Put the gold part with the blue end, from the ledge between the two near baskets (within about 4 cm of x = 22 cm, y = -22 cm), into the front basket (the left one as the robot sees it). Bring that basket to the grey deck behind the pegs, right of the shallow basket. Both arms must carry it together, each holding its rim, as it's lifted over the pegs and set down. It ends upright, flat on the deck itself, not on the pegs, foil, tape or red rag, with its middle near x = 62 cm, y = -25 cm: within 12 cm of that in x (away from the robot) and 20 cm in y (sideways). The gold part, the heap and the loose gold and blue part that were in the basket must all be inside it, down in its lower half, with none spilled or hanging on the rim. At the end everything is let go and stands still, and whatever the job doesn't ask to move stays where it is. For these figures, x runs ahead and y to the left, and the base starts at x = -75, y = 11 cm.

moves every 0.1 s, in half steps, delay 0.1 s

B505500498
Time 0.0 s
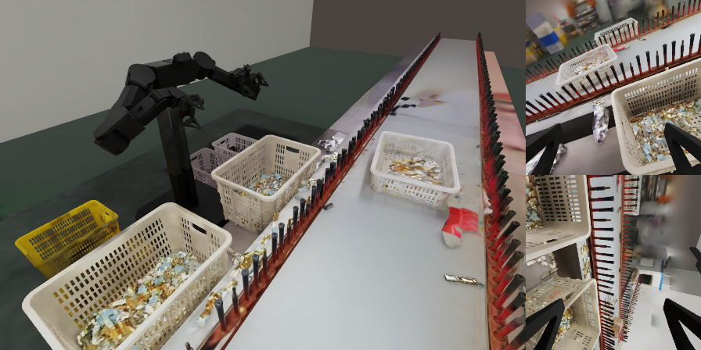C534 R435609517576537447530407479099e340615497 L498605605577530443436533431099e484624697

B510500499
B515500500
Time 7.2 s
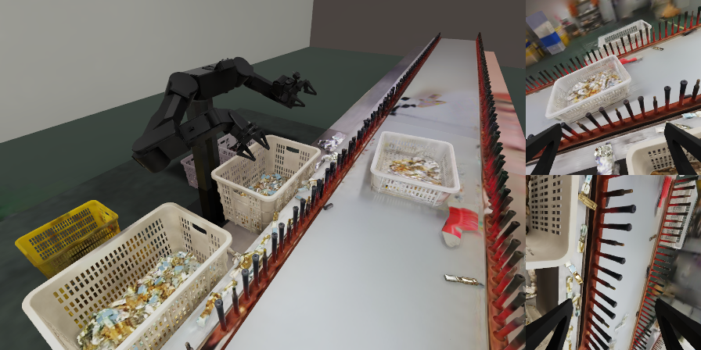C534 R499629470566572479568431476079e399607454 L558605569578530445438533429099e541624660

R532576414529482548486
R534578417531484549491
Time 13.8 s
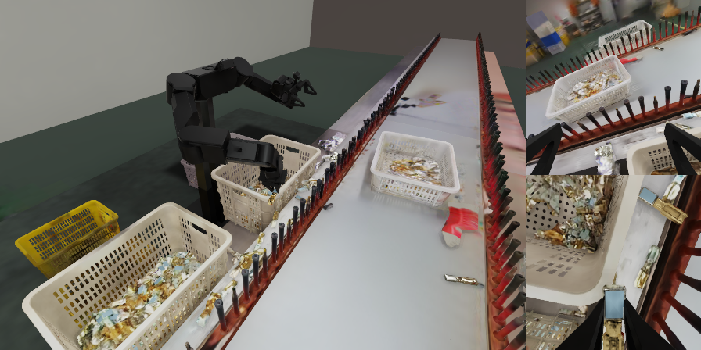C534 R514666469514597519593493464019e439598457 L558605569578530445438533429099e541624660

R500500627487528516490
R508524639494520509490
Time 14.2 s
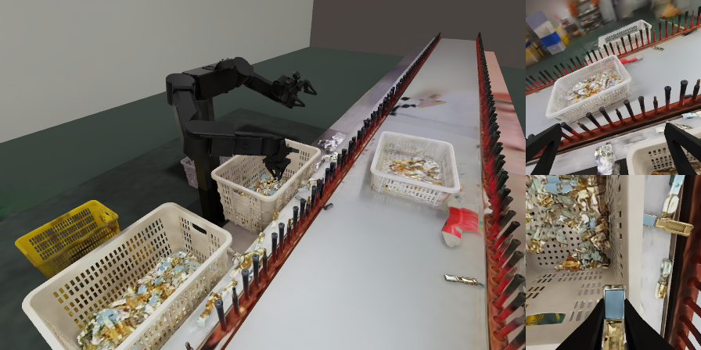C534 R517666491509599505578497438019e445596459 L558605569578530445438533429099e541624660

R513550643498522508490
R514552633498522508490e580540555
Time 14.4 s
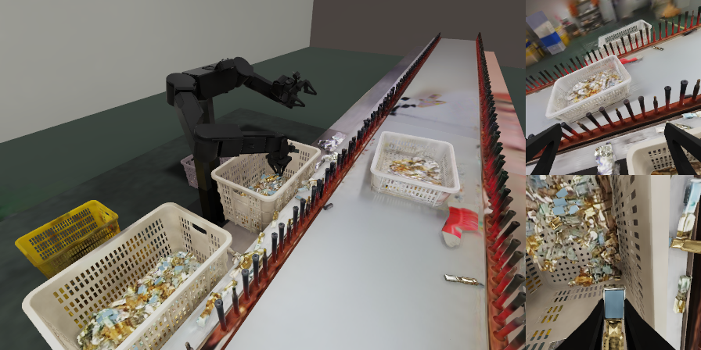C534 R519671504506600503571498430018e452601463 L558605569578530445438533429099e541624660

R511576606499516506490e571540556
R507596575499512506490
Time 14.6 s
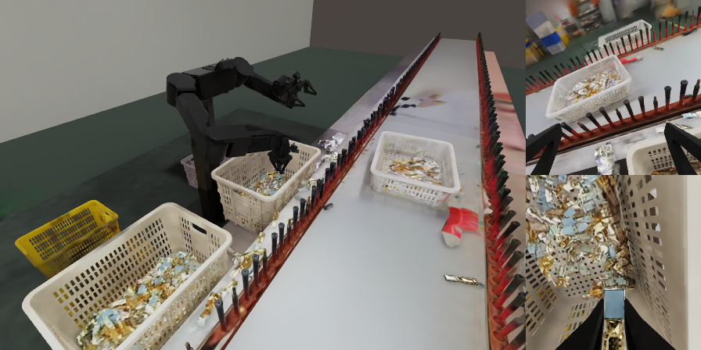C534 R521677517504600502565499424018e459606468 L558605569578530445438533429099e541624660

R500622543499512506490
R501640523497514507490
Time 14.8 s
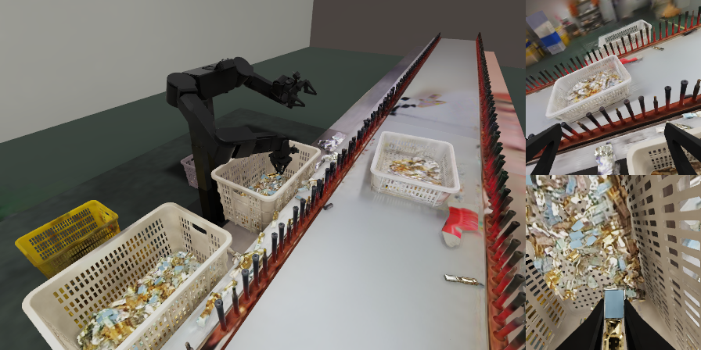C534 R521686524504600502563499422018e464611473 L558605569578530445438533429099e541624660

R503642515497516507490
R507638517496514505490
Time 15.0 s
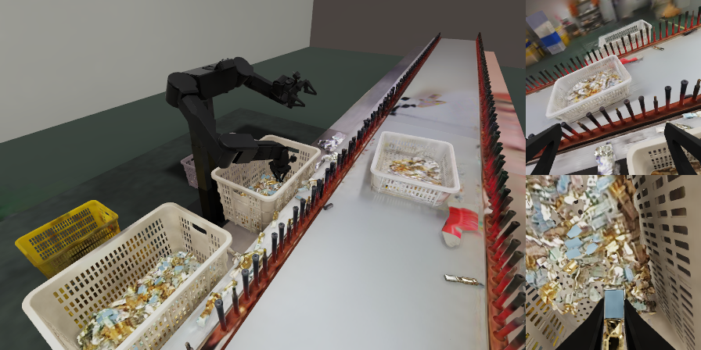C534 R521700527503600501560500420018e467619478 L558605569578530445438533429099e541624660

R505622511496512505490
R503608505496512505490
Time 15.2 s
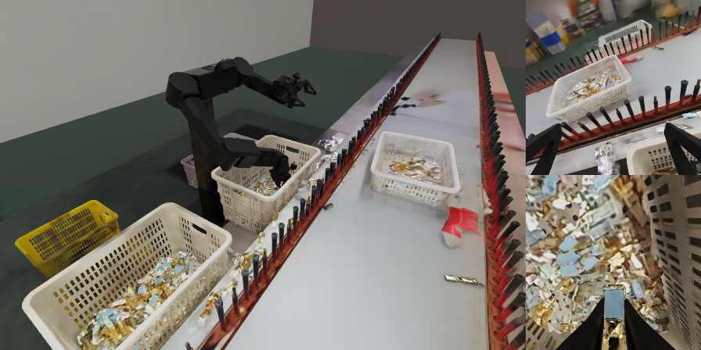C534 R522712530502600501557500418018e469626484 L558605569578530445438533429099e541624660

R503580493497510502490
R502560489497506502490
